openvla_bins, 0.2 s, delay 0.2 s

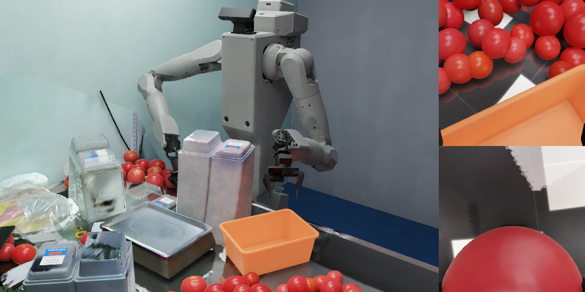R -158 195 2023, 33 94 -5, -75 23 -62, 67. L 216 163 1452, -4 86 -51, -100 -2 5, 89. Base. Head 0 54. Camera 913, 0 -94 -34

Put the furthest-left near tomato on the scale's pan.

130 120 126 128 128 127 158 128 128 128 128 128 128 252 128 128 128 128 128
